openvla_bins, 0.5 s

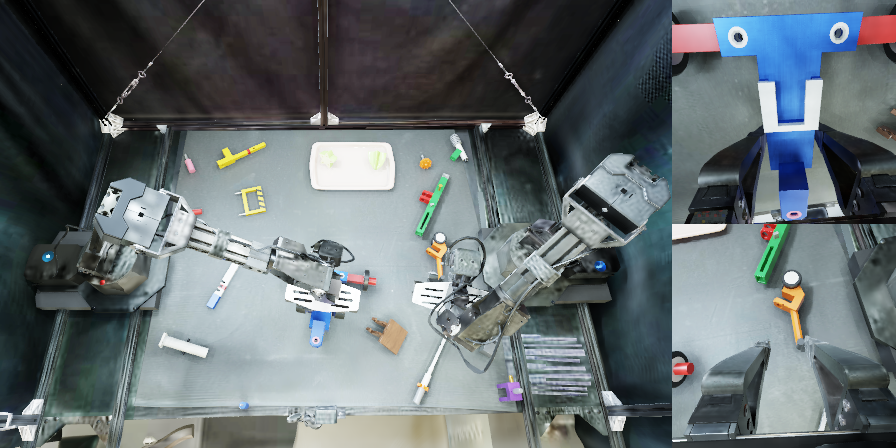R 230 113 916, 5 -37 93, 99 15 0, 30. L -31 196 946, -1 41 91, 99 14 -5, 44. Camera 974, 2 -41 -91

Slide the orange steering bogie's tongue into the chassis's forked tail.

134 137 140 147 130 116 121 128 128 128 128 128 128 0
